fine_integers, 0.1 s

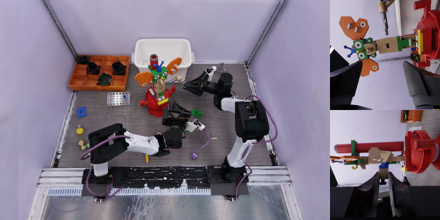R 402 -109 212, 41 91 -2, -3 -1 -100, 18. L 272 -18 235, 100 -6 2, 3 22 -98, 85. Camera -171 7 968, 49 -1 -87, -1 -100 0
40178,-10867,21166,-15572,3561,-3128,1793,27192,-1780,23497,-9989,13307,-10967,8549

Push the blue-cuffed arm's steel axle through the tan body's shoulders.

39878,-10395,21361,-15530,3537,-3196,0,27192,-1781,23499,-9986,13309,-10964,8617
